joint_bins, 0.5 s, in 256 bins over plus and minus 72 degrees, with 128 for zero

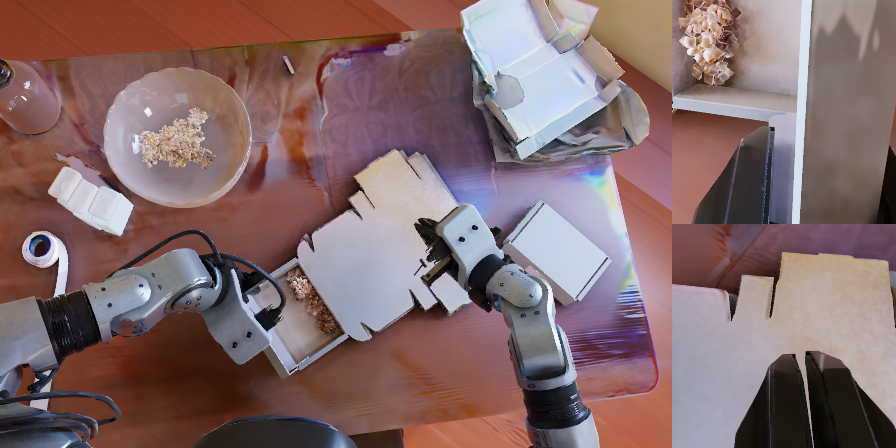R joints -22 -46 2 -13 28 40 37, 320 -156 98, 61 55 -57, 67 -74 0, 2. L joints -83 67 -87 -23 0 5 -53, 229 68 71, 2 -32 -95, -56 78 -28, 20. Camera 150 6 858, 22 -6 -97, 3 -100 7

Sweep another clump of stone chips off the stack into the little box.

128 128 128 128 128 129 128 234 130 156 134 109 125 122 140 48
